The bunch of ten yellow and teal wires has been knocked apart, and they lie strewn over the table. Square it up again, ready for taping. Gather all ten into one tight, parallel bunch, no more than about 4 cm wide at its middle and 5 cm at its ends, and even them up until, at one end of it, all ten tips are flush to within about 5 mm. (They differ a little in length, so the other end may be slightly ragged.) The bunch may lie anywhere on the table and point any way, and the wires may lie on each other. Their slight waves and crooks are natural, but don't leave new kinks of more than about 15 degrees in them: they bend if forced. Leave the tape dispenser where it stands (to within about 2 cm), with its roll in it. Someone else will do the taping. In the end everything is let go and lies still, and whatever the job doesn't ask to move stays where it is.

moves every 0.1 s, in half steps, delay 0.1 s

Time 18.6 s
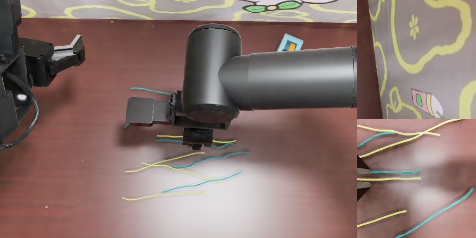C574 R511703300500600500505500600014e572602287 L447656336513558580599500484107e428653225

R573452476502472499506
R569452473502472499500
R541470485502484499500
R514488498
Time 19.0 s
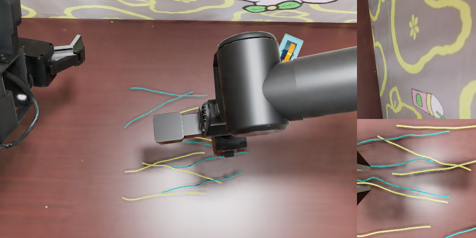C574 R524694296500600500487500599021e583591287 L447656336513558580599500484107e428653225

hold
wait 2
R491518486
R484536472
R485554463497498499500
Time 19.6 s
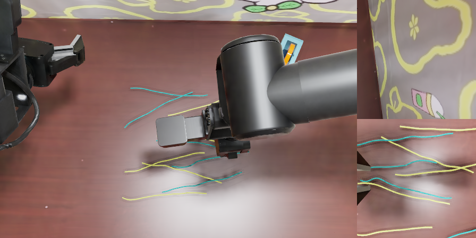C574 R523697294500600502486498599021e583592287 L447656336513558580599500484107e428653225

R488560470
R494548483
R497532490
R499518498
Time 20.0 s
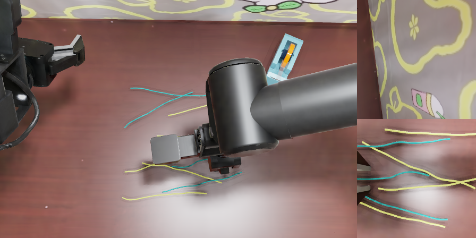C574 R521706290500600501486499599021e580598287 L447656336513558580599500484107e428653225

R500514496
R501510497
R499506498
R499504498498498501480
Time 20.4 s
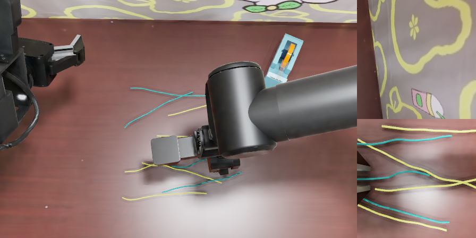C574 R521708290500600501486499599021e579599286 L447656336513558580599500484107e428653225

R499504498498498501480
R500502504503500501489
R501500502
R502488499
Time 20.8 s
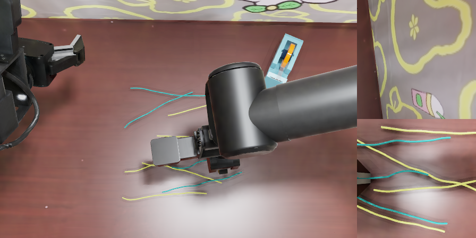C574 R521708290500600501485499599001e580599286 L447656336513558580599500484107e428653225

R502474499
R480464505500516500500
R461462512500534500500
R446464513499538503500
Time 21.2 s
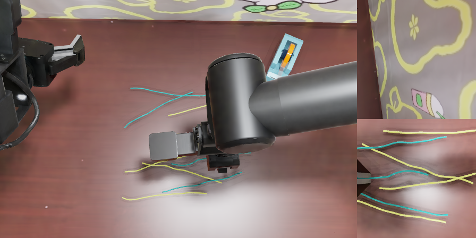C574 R519702291501600501497499600001e579600286 L447656336513558580599500484107e428653225

R445466511499540503500
R465480506501524502500
R485496501499506503500
Re497492504
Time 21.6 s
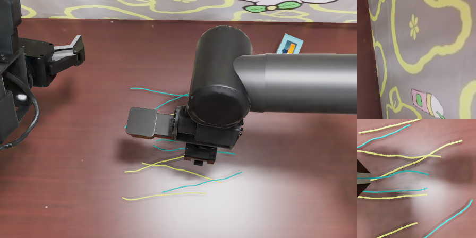C574 R512697292500600501515499599001e576606285 L447656336513558580599500484107e428653225

Re497492504
hold
hold
hold
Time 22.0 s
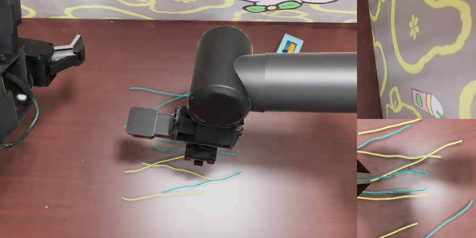C574 R512697292500600501515499599001e575605286 L447656336513558580599500484107e428653225

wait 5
R502508519
R507518537500502500500
R511526541
R510532535501504497500e486486509
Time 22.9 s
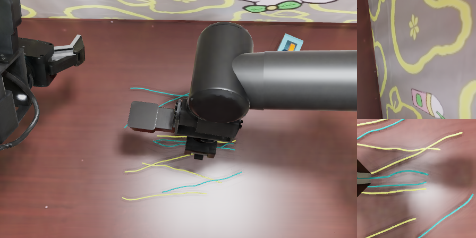C574 R512700296499600500515500599001e575604286 L447656336513558580599500484107e428653225

R506528517e486490507
R505522511
R504516503
R503512501
